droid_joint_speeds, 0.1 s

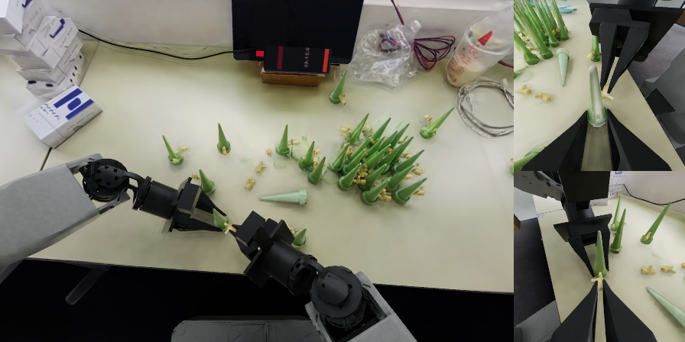R joints 22 -20 23 110 5 -17 27, 371 6 38, 53 71 -46, 80 -60 0, 8. L joints 23 45 -62 -90 18 -8 54, 395 43 16, -22 -84 -50, -97 26 -1, 28. Camera 263 -30 530, 43 -1 -91, -1 -100 0

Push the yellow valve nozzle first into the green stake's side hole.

[-0.01, 0.01, 0.00, -0.01, 0.00, 0.00, -0.01, 1.00, 0.00, 0.00, 0.00, 0.00, 0.00, 0.00, 0.00, 1.00]
